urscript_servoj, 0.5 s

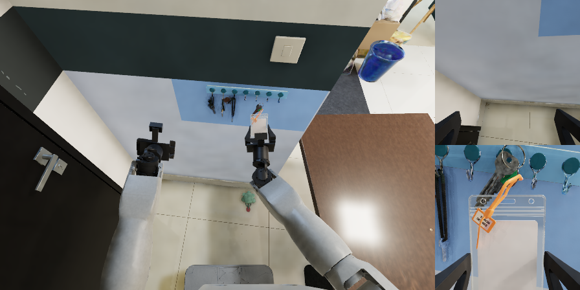R joints -5 -14 34 76 -7 15 -34, 645 -105 238, 100 -4 6, -5 -99 14, 67. L joints -6 10 -1 -96 -1 40 0, 595 292 214, 78 9 -62, -2 -98 -17, 89. Torso joints -100. Base. Camera 161 58 941, 50 0 -86, 0 -100 -1
servoj([-0.0959, -0.2503, 0.5909, 1.3279, -0.1161, 0.2604, -0.5945]) # right
rq_move(66) # right
servoj([-0.1024, 0.1660, -0.0131, -1.6826, -0.0104, 0.6897, -0.0075]) # left
rq_move(3) # left
set_torso([-0.100])
set_base([0.000, 0.000, 0.0000])

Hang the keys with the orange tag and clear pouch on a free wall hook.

servoj([-0.0997, -0.2212, 0.5773, 1.3479, -0.1759, 0.1189, -0.5876]) # right
rq_move(82) # right
set_base([0.000, 0.000, -0.0003])
